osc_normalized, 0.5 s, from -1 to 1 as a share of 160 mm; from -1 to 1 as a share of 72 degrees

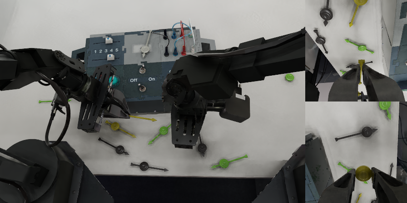R 121 -16 114, -2 -6 -100, -99 11 1, 20. L 150 127 111, -7 -48 -88, 99 -17 1, 2. Camera -105 6 706, 44 9 -90, 3 -100 -8

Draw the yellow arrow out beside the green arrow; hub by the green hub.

[0.080, -0.243, -0.004, -0.010, -0.005, 0.030, 0.50, 0.056, 0.332, 0.003, 0.006, 0.004, 0.049, 1.00]
